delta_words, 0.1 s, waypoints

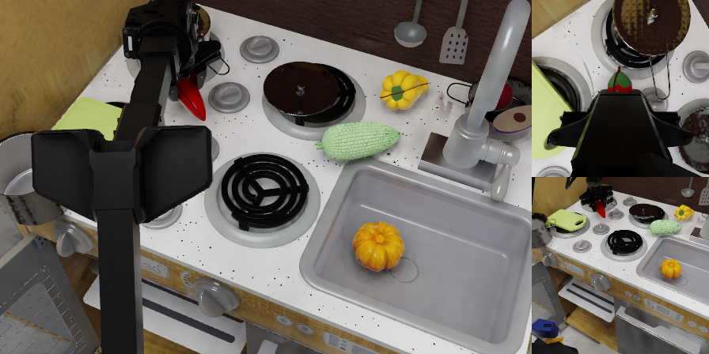R -99 562 564, -6 94 35, 86 -13 49, 26. Camera 672, 0 80 60, 100 0 0

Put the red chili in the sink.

R right 20 up 10 near 20 tipaway 1 close 26
